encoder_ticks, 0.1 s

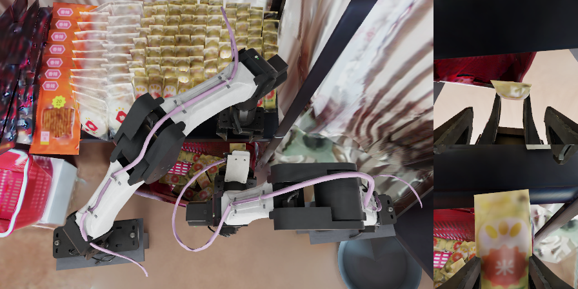R joints 85 121 55 -36 51 100, 154 -48 -12, 76 -19 -61, -19 -98 7, 34. L joints -55 139 119 -82 11 -44, 212 -53 52, -28 6 -96, -18 -98 -1, 57. Camera -25 25 840, 27 -3 -96, -10 -100 0
3014,3427,2674,1644,2631,3185,34,1417,3628,3403,1110,2175,1552,57

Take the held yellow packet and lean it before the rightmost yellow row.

3021,3392,2674,1620,2659,3186,32,1420,3608,3394,1092,2208,1563,58
